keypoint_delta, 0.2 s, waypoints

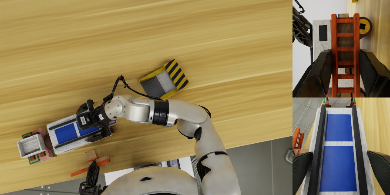R -186 731 60, -73 64 -26, -36 -4 93, 79. L -166 821 -55, 17 0 99, -1 100 0, 31. Camera 894, 0 98 20, 100 0 0

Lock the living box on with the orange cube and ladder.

R500500500502500496498500504 L512500506503468499502531499
